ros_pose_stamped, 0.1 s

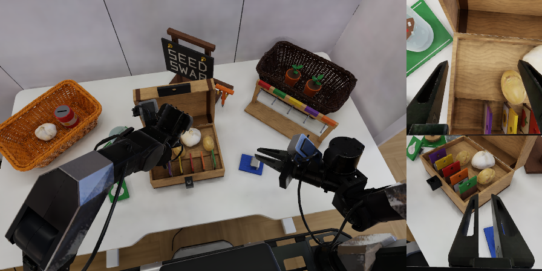R 262 -179 183, 62 72 -31, 76 -65 0, 16. L 390 70 124, 62 5 -78, 9 -100 0, 75. Camera 45 7 757, 46 -9 -89, -18 -98 0
right_pose: {position: {x: 0.2625, y: -0.1789, z: 0.1829}, orientation: {x: -0.734, y: -0.338, z: -0.535, w: 0.248}}
right_gripper: {position: 0.0156}
left_pose: {position: {x: 0.3904, y: 0.0703, z: 0.1245}, orientation: {x: -0.943, y: -0.042, z: -0.330, w: 0.013}}
left_gripper: {position: 0.0755}

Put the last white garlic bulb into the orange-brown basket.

right_pose: {position: {x: 0.2625, y: -0.1788, z: 0.1830}, orientation: {x: -0.734, y: -0.339, z: -0.535, w: 0.248}}
right_gripper: {position: 0.0150}
left_pose: {position: {x: 0.3855, y: 0.0423, z: 0.1184}, orientation: {x: -0.942, y: -0.042, z: -0.332, w: 0.016}}
left_gripper: {position: 0.0757}
